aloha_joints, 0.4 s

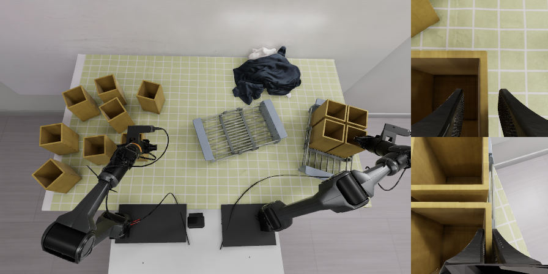R joints -66 114 -95 32 53 -60, 280 -704 145, 54 -20 -82, -35 -94 0, 6. L joints -19 76 -45 13 35 -29, 300 212 121, 49 -1 -87, -4 -100 -1, 29. Camera 3 0 982, 35 -5 -94, -4 -100 4
[-0.337, 1.320, -0.777, 0.233, 0.605, -0.512, 0.29, -1.148, 1.986, -1.655, 0.567, 0.925, -1.043, 0.06]

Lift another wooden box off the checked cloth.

[-0.341, 1.321, -0.778, 0.244, 0.607, -0.535, 0.00, -1.148, 1.991, -1.667, 0.567, 0.936, -1.035, 0.30]
